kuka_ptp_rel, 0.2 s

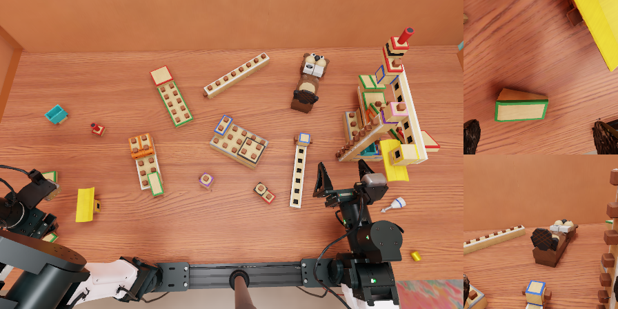R joints 2 1 1 -3 -4 6, 242 -233 189, 100 8 -4, 8 -99 -10, 96. L joints 60 96 72 -64 -2 89, 146 516 104, -1 4 -100, -49 -87 -3, 83. Camera 60 34 796, 34 -1 -94, -3 -100 0

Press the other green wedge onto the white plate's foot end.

L: PTP_REL {A1 3.04, A2 2.35, A3 1.76, A4 0.08, A5 0.02, A6 5.48}
L: GRIP(83.9)
